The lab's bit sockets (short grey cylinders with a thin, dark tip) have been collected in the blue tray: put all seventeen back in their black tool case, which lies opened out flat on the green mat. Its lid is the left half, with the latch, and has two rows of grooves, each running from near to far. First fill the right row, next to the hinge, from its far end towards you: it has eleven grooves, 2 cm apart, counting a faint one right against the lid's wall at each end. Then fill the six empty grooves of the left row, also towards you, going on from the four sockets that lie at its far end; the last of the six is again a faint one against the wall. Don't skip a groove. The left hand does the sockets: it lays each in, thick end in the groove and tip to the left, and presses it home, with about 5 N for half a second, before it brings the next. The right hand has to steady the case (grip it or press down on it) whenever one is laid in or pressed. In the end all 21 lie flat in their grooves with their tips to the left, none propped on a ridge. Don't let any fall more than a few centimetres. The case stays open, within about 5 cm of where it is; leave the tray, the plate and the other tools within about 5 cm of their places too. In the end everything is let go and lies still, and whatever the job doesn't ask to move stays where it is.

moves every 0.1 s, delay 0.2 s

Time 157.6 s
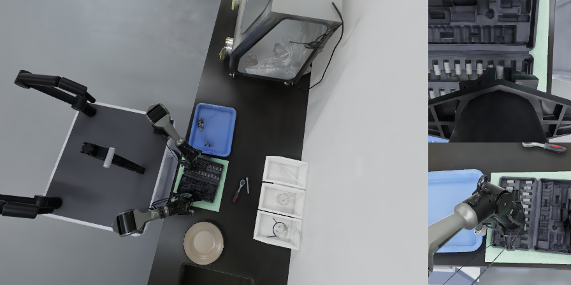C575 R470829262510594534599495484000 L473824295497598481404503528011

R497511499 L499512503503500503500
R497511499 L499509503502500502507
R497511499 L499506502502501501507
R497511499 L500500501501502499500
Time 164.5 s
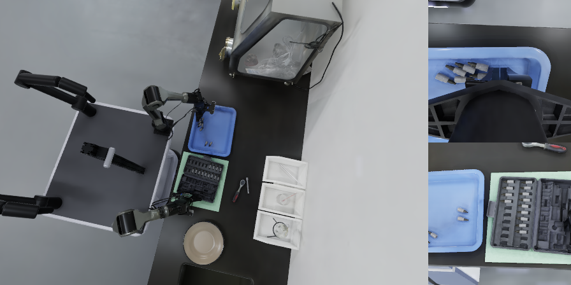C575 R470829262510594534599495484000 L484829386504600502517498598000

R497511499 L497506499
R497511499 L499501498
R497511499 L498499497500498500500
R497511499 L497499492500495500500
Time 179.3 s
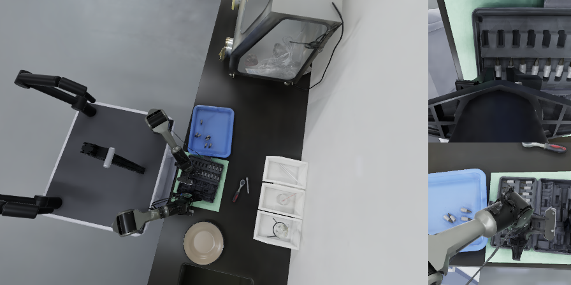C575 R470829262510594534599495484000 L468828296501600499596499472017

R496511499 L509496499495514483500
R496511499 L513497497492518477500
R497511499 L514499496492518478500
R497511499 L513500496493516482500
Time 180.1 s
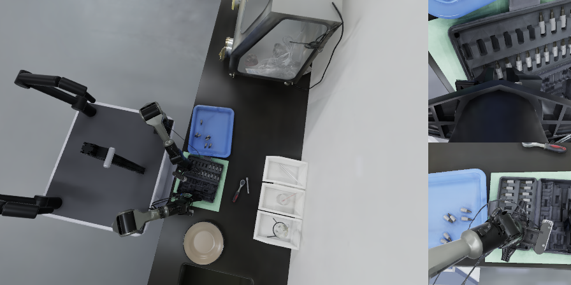C575 R470829262510594534599495484000 L473825296527595487582470451017

R496511499 L502501495498502498500
R496511499 L502502496498502498500
R497511499 L501507498500502499500
R497511499 L500512500502501501500
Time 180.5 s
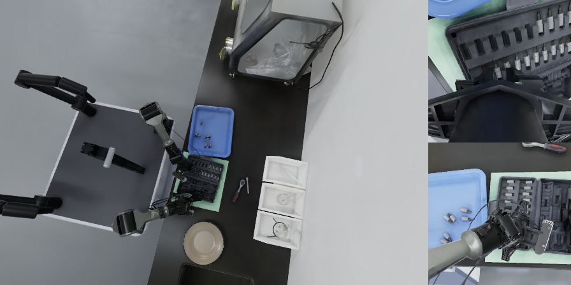C575 R470829262510594534599495484000 L473825296528595486581468451017

R497511499 L500513501503500502500
R496511499 L499514502504500502500
R497511499 L499510502503500501500
R497511499 L500508501
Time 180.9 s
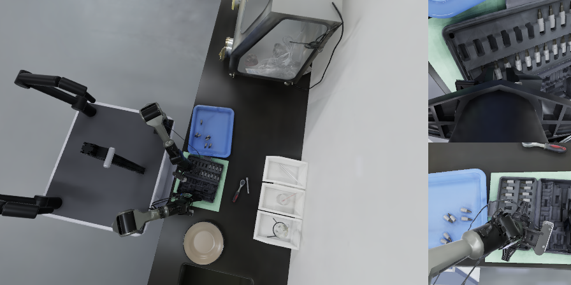C575 R470829262510594534599495484000 L473827296528595486581469450017

R496511499 L500508501
R496511499 L500508501
R496511499 L500508501
R497511499 L500508501
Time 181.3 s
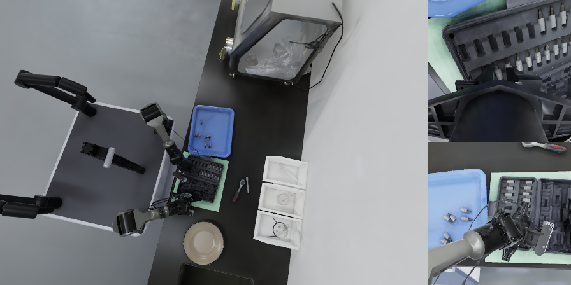C575 R470829262510594534599495484000 L473827296528595486580469449017

R497511499 L500507501
R496511499 L499507501
R497511499 L499497501
R497511499 L500488501
R496511499 L500481503499499501500
R496511499 L500476504496497500500
R497511499 L501478509494491500500
R497511499 L502483514493486502500
R496511499 L503491524493476505500
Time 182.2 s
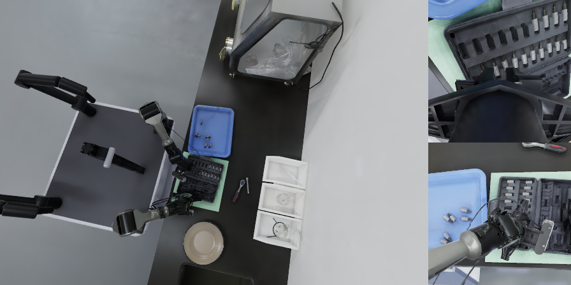C575 R470829262510594534599495484000 L473821296530594484580466451017

R497511499 L504496531493469507500
R497511499 L506499538492460509500
R497511499 L507500542490454510500
R496511499 L507501546488448511500
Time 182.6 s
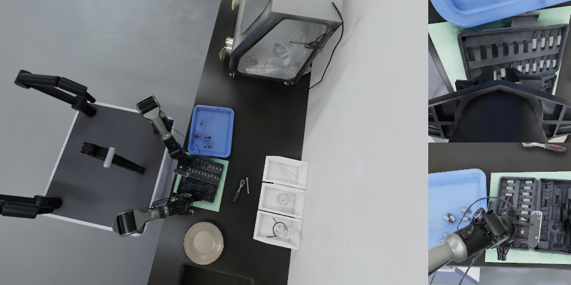C575 R470829262510594534599495484000 L475819304530594485592467480017

R496511499 L507501548488445511500
R497511499 L507502549487442510500
R497511499 L506502550487441510500
R496511499 L506502550486439509500
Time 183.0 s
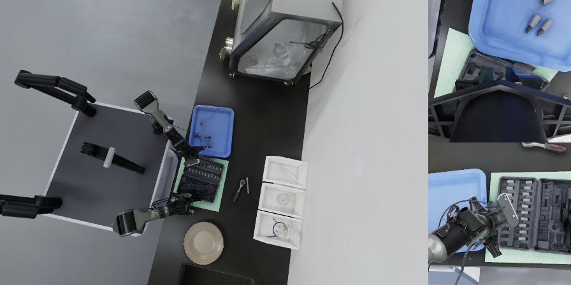C575 R470829262510594534599495484000 L478818317529595489592475532017

R496511499 L506502550486438509500
R496511499 L506503549486437508500
R497511499 L505503549485436508500
R497511499 L504504549485435507500
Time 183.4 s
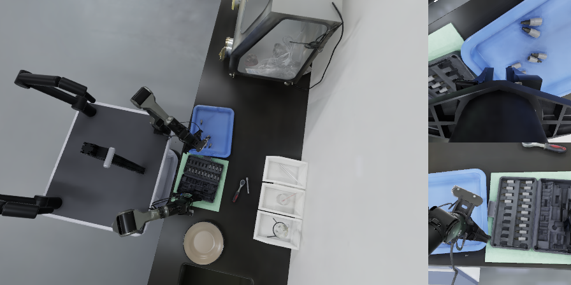C575 R470829262510594534599495484000 L481818335528596495543492590017

R497511499 L504504549485435507500
R496511499 L504504548485434507500
R496511499 L504504548485434506500
R497511499 L503509546486436508500
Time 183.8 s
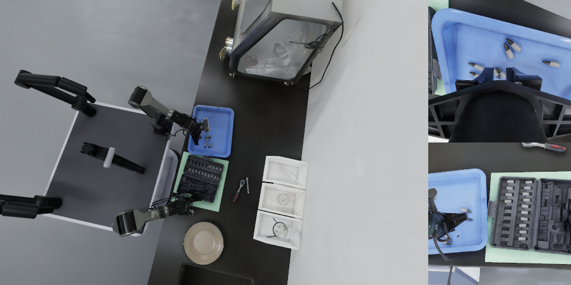C575 R470829262510594534599495484000 L484818351527596500471508595017

R497511499 L504513544487439509500
R496511499 L503519538489446511500
R496511499 L503522533490451512500
R497511499 L501521526491461511500
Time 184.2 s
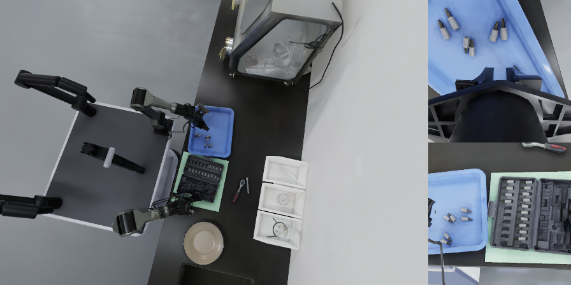C575 R470829262510594534599495484000 L486820366521598504417516553017

R497511499 L499518520493469510500
R496511499 L497513512495480508500
R496511499 L496510506496487507500
R496511499 L496508502497493506500
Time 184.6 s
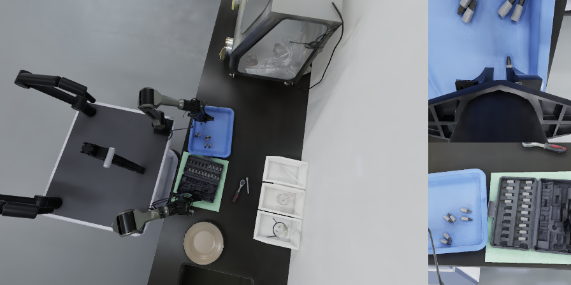C575 R470829262510594534599495484000 L488824374513599504402513518017

R496511499 L495506500497496505500
R497511499 L495505500497497505500
R496511499 L495505499498498504500
R496511499 L495505499498498504500
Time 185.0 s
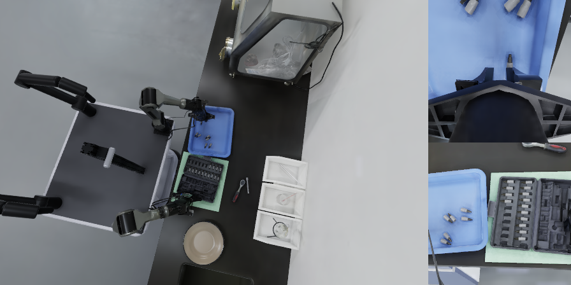C575 R470829262510594534599495484000 L488825374513599503402512513017

R497511499 L495504499498499504500
R497511499 L496503499499499503500
R496511499 L497501499
R497511499
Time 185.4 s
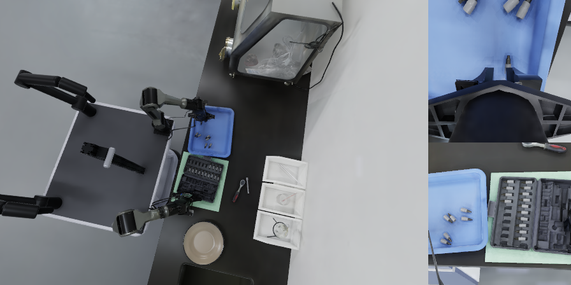C575 R470829262510594534599495484000 L487826374509600502401509511017

R496511499
R496511499
R497511499
R497511499 L497508500499500503500
R497511499 L494515500499500507500
R496511499 L493519500499500508500
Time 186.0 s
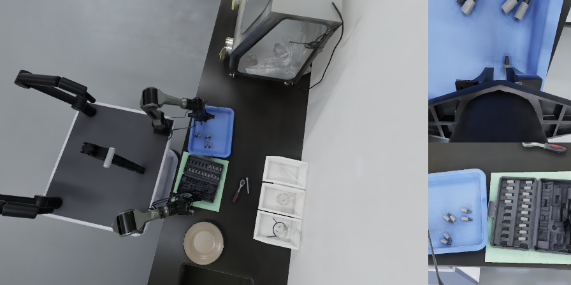C575 R470829262510594534599495484000 L487827374508600502401508511017

R496511499 L493518499499500508500
R497511499 L495513499499500506500
R497511499 L494512499499500505500
R496511499 L493513499499500505500
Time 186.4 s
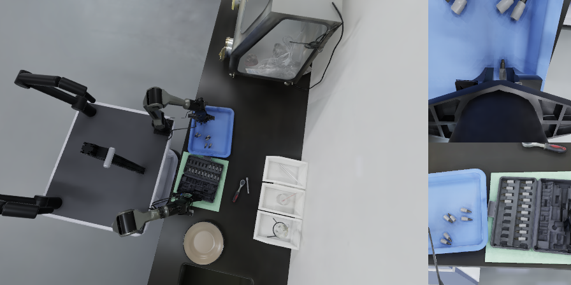C575 R470829262510594534599495484000 L485830374502600501401502511017

R496511499 L493513499499500504500
R497511499 L493512499499500504490
R497511499 L493512499500500504490
R496511499 L494512499500501503500
